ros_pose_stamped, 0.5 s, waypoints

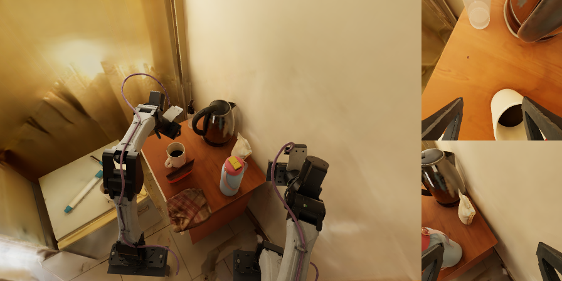R 273 -267 309, 82 3 -57, 2 -100 -2, 90. L 490 152 151, 34 -28 -90, -51 -86 7, 59. Camera -96 -27 1000, 54 1 -84, 5 -100 2
right_pose: {position: {x: 0.2731, y: -0.2673, z: 0.3090}, orientation: {x: -0.886, y: -0.006, z: -0.463, w: 0.015}}
right_gripper: {position: 0.0896}
left_pose: {position: {x: 0.4898, y: 0.1525, z: 0.1511}, orientation: {x: 0.942, y: -0.250, z: 0.206, w: 0.093}}
left_gripper: {position: 0.0588}

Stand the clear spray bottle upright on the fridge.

right_pose: {position: {x: 0.2731, y: -0.2672, z: 0.3092}, orientation: {x: -0.886, y: -0.006, z: -0.463, w: 0.015}}
left_pose: {position: {x: 0.5626, y: 0.1448, z: 0.2055}, orientation: {x: 0.839, y: -0.316, z: 0.409, w: 0.173}}
left_gripper: {position: 0.0596}
